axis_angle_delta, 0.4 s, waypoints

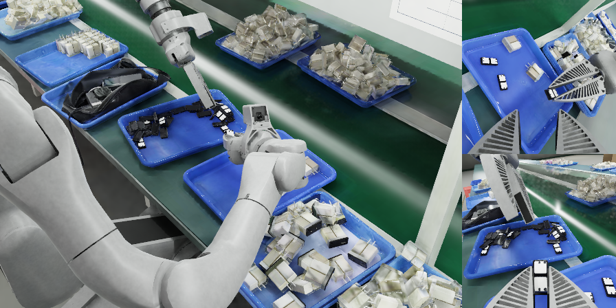R 514 -51 142, 30 83 -47, 92 -39 -10, 18. L 525 53 189, 0 -72 -69, -59 -56 58, 49. Camera -121 -813 910, 49 59 -64, 77 -64 -1

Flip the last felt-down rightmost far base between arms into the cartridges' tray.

right position: 1.8 0.4 -5.4; rotation: -0.98 0.14 0.14 16.2; gripper: 1.2
left position: 2.7 1.7 -2.9; rotation: 0.62 -0.58 -0.53 26.6; gripper: 4.9
